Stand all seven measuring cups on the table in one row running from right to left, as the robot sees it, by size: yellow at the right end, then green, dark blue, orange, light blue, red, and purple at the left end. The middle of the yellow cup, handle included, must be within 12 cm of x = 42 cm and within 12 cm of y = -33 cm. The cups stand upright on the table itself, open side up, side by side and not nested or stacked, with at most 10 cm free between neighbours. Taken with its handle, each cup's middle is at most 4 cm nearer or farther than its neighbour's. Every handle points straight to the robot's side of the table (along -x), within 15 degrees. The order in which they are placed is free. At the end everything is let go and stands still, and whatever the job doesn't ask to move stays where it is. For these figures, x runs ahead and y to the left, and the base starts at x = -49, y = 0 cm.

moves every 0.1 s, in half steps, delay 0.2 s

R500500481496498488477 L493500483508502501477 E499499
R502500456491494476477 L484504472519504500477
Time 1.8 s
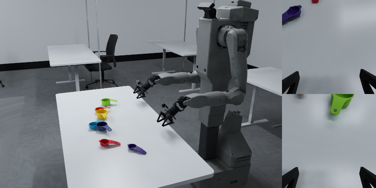C520 R484702786423561483468485594089e629672826 L529702648427560468470515594089e670672703 E500547

R499492460489496469488 L477500448522506499488
R496488473490500465500 L473492434520506498500
R501496484500500462500 L471494436514506496500
R498492493505498478500e374428690 L480492464506504496500
R502496507516498471500e339410719 L480492466501504496500
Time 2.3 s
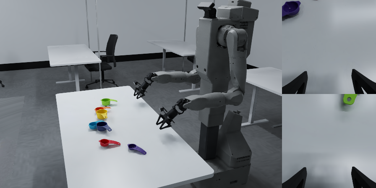C520 R485703780438575477465500594066e621671825 L525704638427565480474501597065e664670695 E500547

R503502509521498461500e305388709 L476494458504508495500
R504504499525496451500e275366689 L473504447505508491500
R510510476525492456500e289372647 L473496447503506492500
R509512465525490464500e311384608 L476488446500504494500
R504512461523490474500e337398573 L480494460502506494500
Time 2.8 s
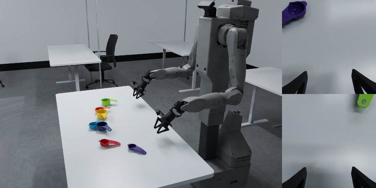C520 R484701770448582475462504592066e602662844 L520704625430570485479501598065e656664681 E500547

R499508451516490489500e367414547 L480498466504506495500
R495504437508488501500e395432524 L480504464504506495500
R494500429501488511500e422448508 L480502464502506494500e473472455
R490494429494490519500e448466498 L480500464501506496500e472470457
R488488441491492520500 L482498467501504496500
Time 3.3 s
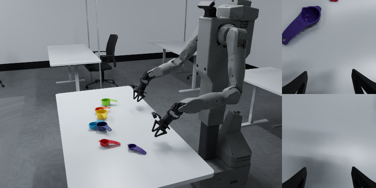C520 R486703756454586476454500589066e582651852 L516704614434574488483501599065e649659671 E500547

R489490456492494516500 L483502473501504496500
R501502465494494511500 L486502485
R509506465494496504500 L489504494
R506504468497496501500e487492489 L492508499
R505502472e482488492 L495512503503504499500
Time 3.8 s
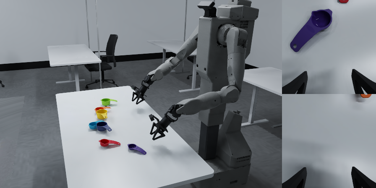C520 R484703747445578470450499587066e576648850 L514704606435575490486501599065e644654664 E500547

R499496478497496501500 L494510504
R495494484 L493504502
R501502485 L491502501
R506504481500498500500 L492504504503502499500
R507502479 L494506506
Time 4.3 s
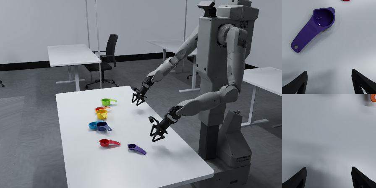C520 R483704742445577467448499586066e574647848 L513706604435576491486501599065e642653663 E500547

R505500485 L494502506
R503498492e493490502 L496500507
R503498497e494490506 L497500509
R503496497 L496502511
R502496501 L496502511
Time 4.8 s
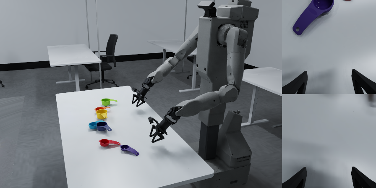C520 R485705738445577467447499585066e573647846 L513706603436576491487500599065e641652662 E500547

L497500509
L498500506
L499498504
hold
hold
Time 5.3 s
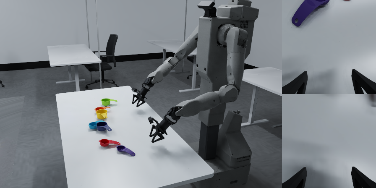C520 R484705738445577467447499585066e573647846 L513707604436576492487500599065e641652662 E500547

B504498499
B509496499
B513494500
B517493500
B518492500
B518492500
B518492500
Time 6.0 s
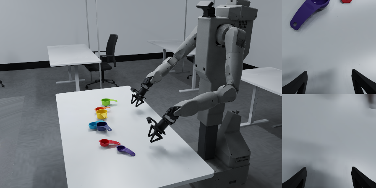C520 R481705739445577467447499585066e569647846 L509707604436576492487500599065e638652662 E500547

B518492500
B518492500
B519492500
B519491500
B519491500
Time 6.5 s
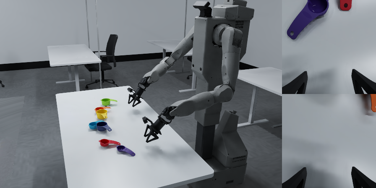C520 R474705739445577467447499585066e563647847 L503707604436576492487500599065e632652662 E500547

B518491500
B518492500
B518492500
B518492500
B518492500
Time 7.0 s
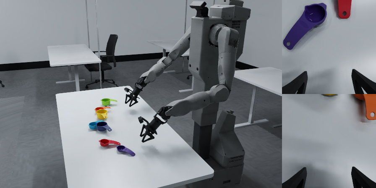C520 R469705739445577467447499585066e558647847 L497707605436576492487500599065e626652663 E500547

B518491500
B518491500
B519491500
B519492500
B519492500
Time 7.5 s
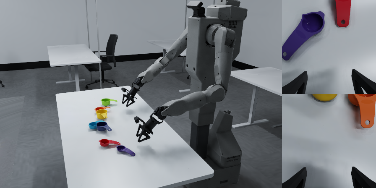C520 R463705740445577467447499585066e551647848 L491707605436576492487500599065e620652663 E500547

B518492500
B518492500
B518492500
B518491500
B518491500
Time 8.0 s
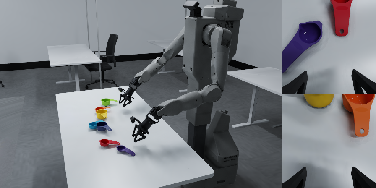C520 R456705740445577467447499585066e545647848 L485707606436576492487500599065e613652664 E500547

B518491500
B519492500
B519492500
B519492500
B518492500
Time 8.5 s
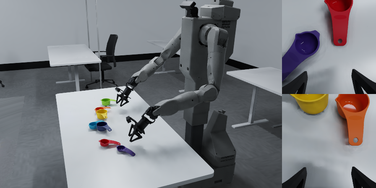C520 R450705741445577467447499585066e538647848 L478707606436576492487500599065e607652664 E500547

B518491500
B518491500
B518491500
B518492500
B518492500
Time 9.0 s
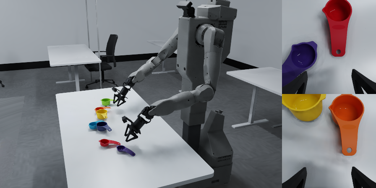C520 R443705741445577467447499585066e532647849 L472707607436576492487500599065e600652664 E500547

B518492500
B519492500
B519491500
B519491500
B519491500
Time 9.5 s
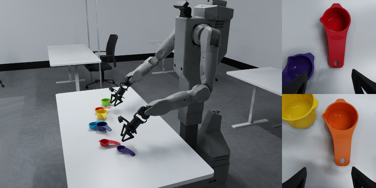C520 R437705741445577467447499585066e526647849 L466707607436576492487500599065e594652665 E500547

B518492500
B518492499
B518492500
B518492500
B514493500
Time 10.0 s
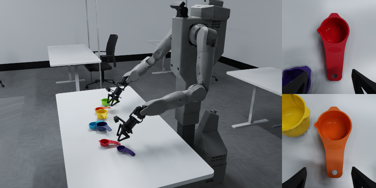C520 R431705742445577467447499585066e520647850 L459707607436576492487500599065e588652665 E500547

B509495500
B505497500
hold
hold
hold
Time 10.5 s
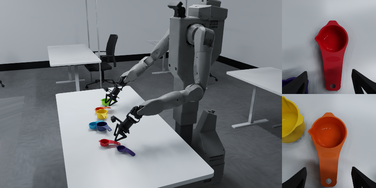C520 R427705742445577467447499585066e516647850 L456707607436576492487500599065e584652666 E500547

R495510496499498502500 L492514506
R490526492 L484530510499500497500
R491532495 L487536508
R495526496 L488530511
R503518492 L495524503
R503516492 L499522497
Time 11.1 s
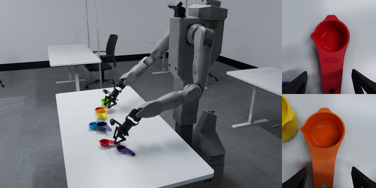C520 R426710743445577467447499585066e516647849 L454712609437577492488500599065e582652667 E500547

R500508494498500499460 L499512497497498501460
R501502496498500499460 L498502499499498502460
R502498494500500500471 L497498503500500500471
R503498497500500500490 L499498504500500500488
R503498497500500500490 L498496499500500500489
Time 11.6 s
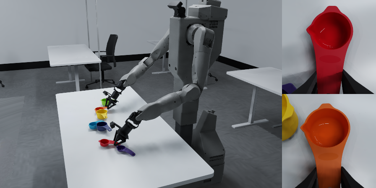C520 R426713742445576466447499585033e516648848 L454717608437577491487501599034e580652668 E500547

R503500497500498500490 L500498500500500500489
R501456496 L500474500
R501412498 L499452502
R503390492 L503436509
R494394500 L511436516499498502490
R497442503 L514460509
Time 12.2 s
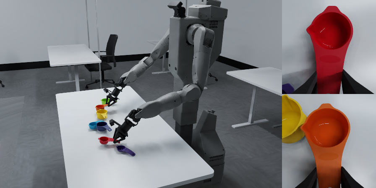C520 R428703740446576465446500584033e516647849 L453712611437577492488501599034e581653668 E500547

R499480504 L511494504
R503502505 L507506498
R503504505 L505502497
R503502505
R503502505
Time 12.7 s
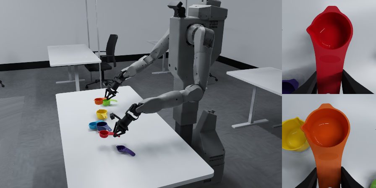C520 R426692740444575465447500585033e514645851 L454704613435576491487501599034e585654668 E500547

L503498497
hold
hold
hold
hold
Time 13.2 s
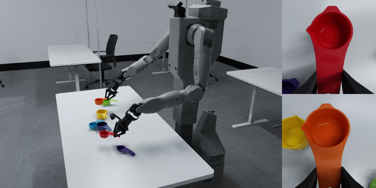C520 R426693740444576465447500585033e514646851 L454704612436576491487501599034e585654668 E500547

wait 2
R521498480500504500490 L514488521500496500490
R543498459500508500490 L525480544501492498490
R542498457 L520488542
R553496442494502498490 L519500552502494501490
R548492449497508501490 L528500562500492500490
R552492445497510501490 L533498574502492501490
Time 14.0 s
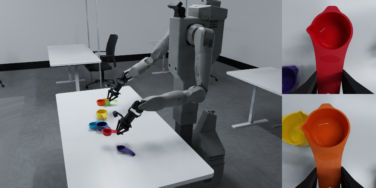C520 R432694736443576469450498587033e518649847 L459702616438577487482502598034e591658672 E500547

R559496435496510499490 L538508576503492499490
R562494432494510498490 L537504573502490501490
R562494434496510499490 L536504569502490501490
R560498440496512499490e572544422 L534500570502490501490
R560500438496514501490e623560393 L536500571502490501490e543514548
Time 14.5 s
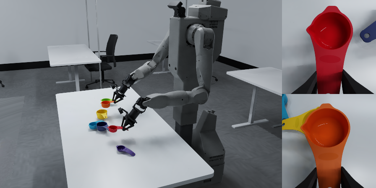C520 R444694726440576475459498591033e525656836 L467703631440577481474503596034e599664685 E500547

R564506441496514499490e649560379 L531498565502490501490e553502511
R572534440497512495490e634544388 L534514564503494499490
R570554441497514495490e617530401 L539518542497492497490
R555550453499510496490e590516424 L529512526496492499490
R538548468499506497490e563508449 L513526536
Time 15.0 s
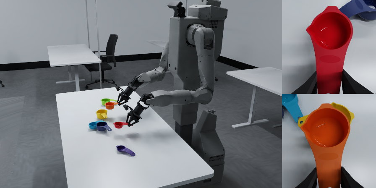C520 R454695715436574480469498595033e544665819 L475704647442578477466502594034e609668695 E500547

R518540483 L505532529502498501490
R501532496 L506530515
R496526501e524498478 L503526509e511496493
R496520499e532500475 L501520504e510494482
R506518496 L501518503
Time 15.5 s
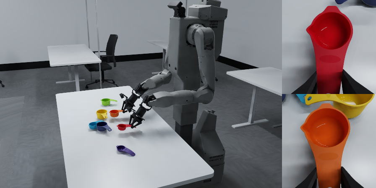C520 R460707710437575482471499596033e556668809 L479710652443578474462503592034e612669702 E500547

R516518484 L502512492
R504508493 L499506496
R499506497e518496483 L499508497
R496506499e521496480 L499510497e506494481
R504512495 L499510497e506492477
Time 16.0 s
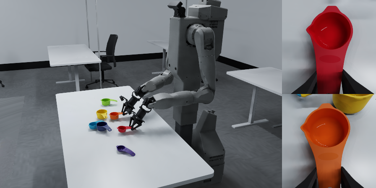C520 R460711710437575482472499596033e560668806 L479715654443578475462503593034e613669700 E500547

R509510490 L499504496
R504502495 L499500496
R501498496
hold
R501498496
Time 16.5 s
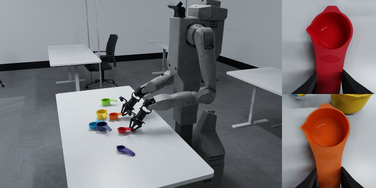C520 R460713710436575483472499596033e562668804 L479717654442578474462503593034e614668698 E500547

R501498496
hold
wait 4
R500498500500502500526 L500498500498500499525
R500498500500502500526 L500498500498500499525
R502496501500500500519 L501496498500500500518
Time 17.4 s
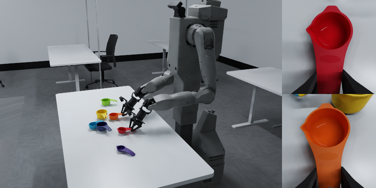C520 R460713710436575482473499596036e562668804 L479717654442578474462503593037e614668698 E500547

R500494500 L498492499
R499496502 L497494501
R499496502 L499496502
R499496502
R499484502 L500484500
R500472500 L500472500501500503500
R496454507 L498456487504504501500
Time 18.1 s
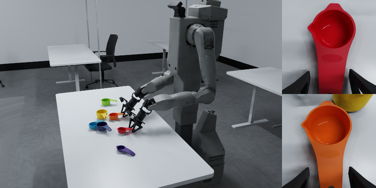C520 R460714710436575483472499596057e563668804 L479718653443578474462504592057e614668697 E500547

R492444518498502499500 L500448473504508499500
R484454541498504499509e522500505 L499460445503516499509e511468394
R481470559500504500509e525502514 L499470420499522497509e512452361
R485486565503506499505 L498476411497526497505e509442351
R488494561 L500482403497528495500e504430348
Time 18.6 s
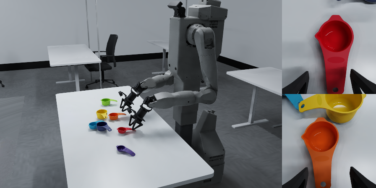C520 R458703715436575482474501597063e564668805 L479710650442579481468499595063e615666689 E500547

R482496568501504498500 L500486397498530493500e497420348
R476494572500506500500 L500486397498530493500e492416356
R476496574502508501500 L499486388496532494500e487408361
R479500571502506501500e516500522 L501484382496532494500e480404369
R483500564501506498500e516500516 L502484385496530494500e477408385
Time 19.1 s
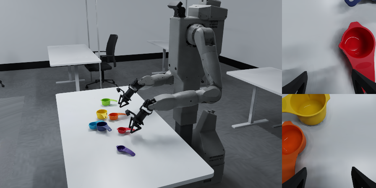C520 R453702731436576486479500598065e567670812 L478709637442581493488499599065e616654663 E500547

R484500568503508499500 L501484382496530494500e468412399
R481498563500506500500 L499480382494528494500e462422418
R479496565500506500500 L494476395493522496500
R477500577503508499500 L491476406494520498500
R478498573503508499500 L493484418497522497500
